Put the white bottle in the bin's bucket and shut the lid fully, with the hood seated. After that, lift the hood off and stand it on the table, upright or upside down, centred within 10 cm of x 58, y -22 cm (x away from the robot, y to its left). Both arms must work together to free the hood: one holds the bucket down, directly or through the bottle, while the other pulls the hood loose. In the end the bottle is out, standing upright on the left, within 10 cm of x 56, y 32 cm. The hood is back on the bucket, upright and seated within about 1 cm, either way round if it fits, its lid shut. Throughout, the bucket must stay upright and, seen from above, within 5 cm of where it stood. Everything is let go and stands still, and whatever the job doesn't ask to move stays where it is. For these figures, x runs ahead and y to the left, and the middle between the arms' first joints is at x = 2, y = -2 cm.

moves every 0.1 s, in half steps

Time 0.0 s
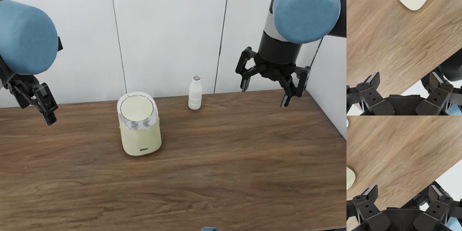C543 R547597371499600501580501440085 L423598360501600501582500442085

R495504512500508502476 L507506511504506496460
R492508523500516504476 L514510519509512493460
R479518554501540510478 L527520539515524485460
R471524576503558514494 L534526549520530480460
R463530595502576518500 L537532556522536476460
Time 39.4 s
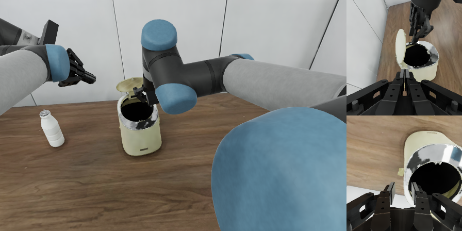C543 R483632412493593537405505470029 L438611411571567522510522403001

R585422518 L571484538
R596436529502500500540 L586482546
R588440528502500500540 L586484546
R562458522502500500540 L584492530
R543468516500500500540 L579498515
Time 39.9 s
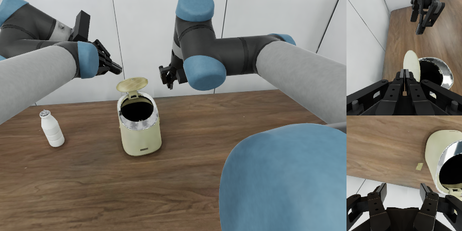C543 R503619417493593537405505470063 L458609420570567522509522403001

R518482506500500500528 L569510492
R508486503502500500516 L564520480
R500492500 L544534458
R500494500 L531542443
R500494500 L513552439
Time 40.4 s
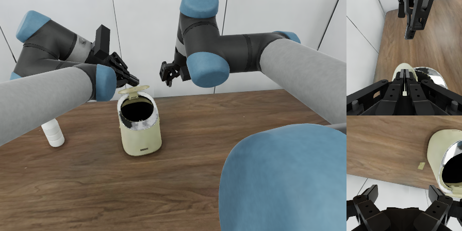C543 R504617417493593537405505470084 L469616412570567522509522403001

R500494500 L511560445
L506568460
L505572470
L502564482
L501556486
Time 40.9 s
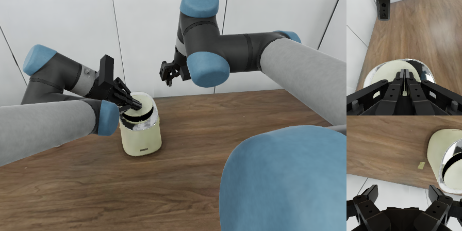C543 R504617417493592538405505470084 L470631404571567522509522403001

L501538494
L500528498
L500516500
L498512500
L498508502
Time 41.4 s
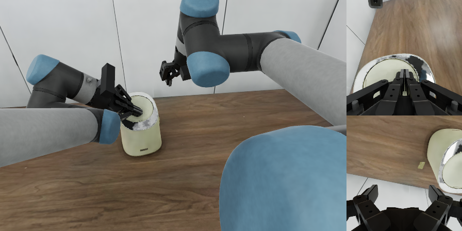C543 R504617417493592538405505470084 L470636404571567523509523403001

L498508502
L498506500
L498506500
L498506500
L498506500
L498506500
L498506500
L498506500
L498506500
L498494500
L498482500
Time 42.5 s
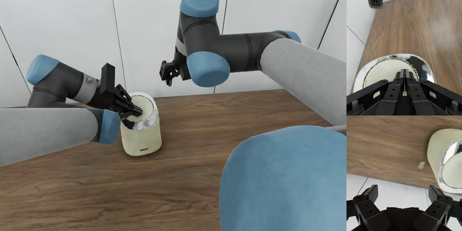C543 R504617417493592538405505470084 L470636404571567522509523403001

L484460499
L470442497
L440432493502498500540
L419434489502498498540
L403434487502500498540
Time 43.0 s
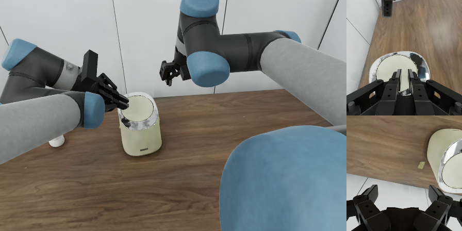C543 R504617417493592538405505470084 L459624402570567522510522403019

L401434489502500498540
L413438490502500500540
L422444491502500500540
L446458493502500500538
L462470497502500500526
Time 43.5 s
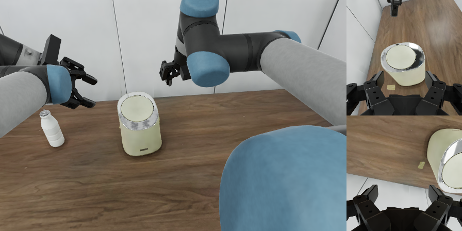C543 R504617417493592538405505470084 L441614399570567522510522403076

L484482501502498500515
L492486501
L498490502
L500492500
L500494500
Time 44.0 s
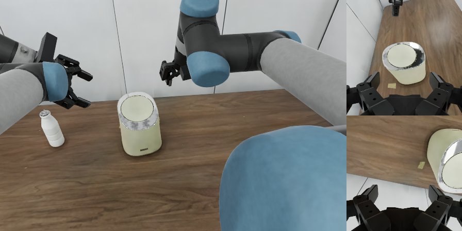C543 R504617417493592538405505470084 L440613399570567523510522403085

L500494500
L498496500
L500496500
hold
hold
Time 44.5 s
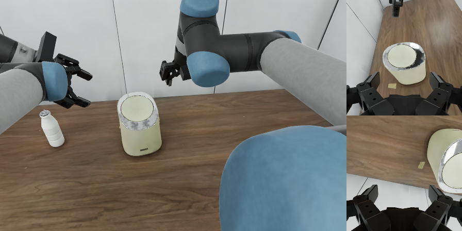C543 R504617417493592538405505470084 L440612399570567523510522403085

hold
hold
hold
hold
hold
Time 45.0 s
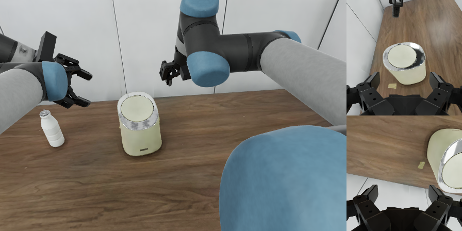C543 R504617417493592538405505470084 L440612399570567523510523403085

hold
hold
hold
hold
hold
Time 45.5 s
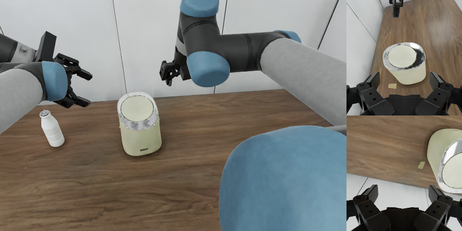C543 R504617417493592538405505470084 L440612399570567523510523403085

done
